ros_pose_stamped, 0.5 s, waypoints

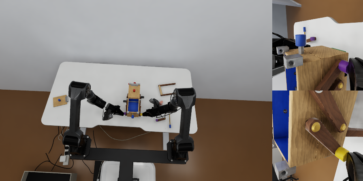R 242 -94 94, -2 81 -59, 13 -58 -80, 0. L 235 66 95, -20 -82 -53, 0 54 -84, 0. Camera -146 -27 1200, 47 0 -89, 5 -100 2
right_pose: {position: {x: 0.2416, y: -0.0940, z: 0.0942}, orientation: {x: -0.889, y: -0.063, z: -0.019, w: 0.453}}
right_gripper: {position: 0.0000}
left_pose: {position: {x: 0.2352, y: 0.0659, z: 0.0945}, orientation: {x: -0.049, y: -0.874, z: 0.476, w: 0.090}}
left_gripper: {position: 0.0000}

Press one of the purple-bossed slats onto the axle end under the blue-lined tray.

right_pose: {position: {x: 0.2370, y: -0.0802, z: 0.1022}, orientation: {x: -0.879, y: -0.072, z: -0.015, w: 0.471}}
left_pose: {position: {x: 0.2336, y: 0.0579, z: 0.1005}, orientation: {x: -0.052, y: -0.867, z: 0.486, w: 0.092}}
